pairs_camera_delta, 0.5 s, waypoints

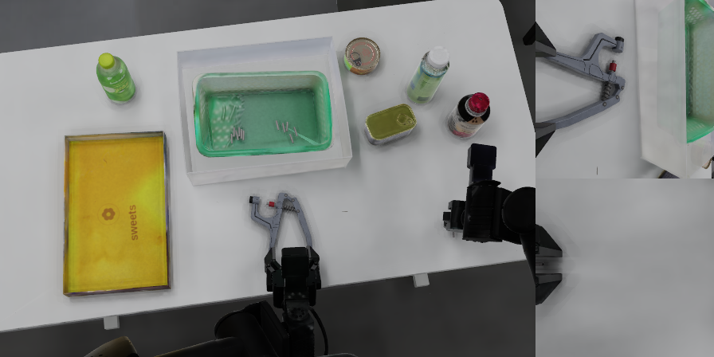R 381 91 1380, 1 17 99, 99 13 -3, 17. L 46 148 1344, -3 -56 83, 100 -4 0, 62. Camera 1368, 0 -27 -96

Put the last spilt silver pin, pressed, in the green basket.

R: position x=-1 y=+0 z=+1 rotation rx=+0.0 ry=+0.0 rz=+0.1 grip=-1 | L: position x=-3 y=-3 z=-1 rotation rx=+0.2 ry=-0.3 rz=-0.1 grip=+2
